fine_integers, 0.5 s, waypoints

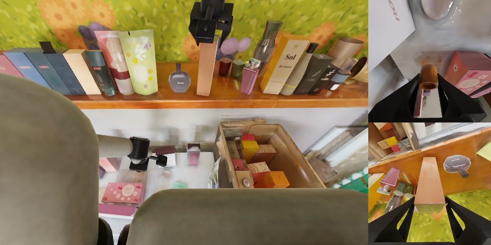R 542 -20 531, 33 -9 -94, 25 97 0, 65. L 353 258 74, 2 25 -97, -100 1 -2, 36. Base. Camera 63 60 671, 69 0 -72, 0 -100 0
54164,-1994,53090,3591,27714,-630,6507,35281,25829,7369,-20699,20915,2414,3630,0,0,0

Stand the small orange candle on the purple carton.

53563,-1609,54184,3584,27798,-595,6498,35529,24486,16976,-20284,21392,2642,3039,0,0,-6
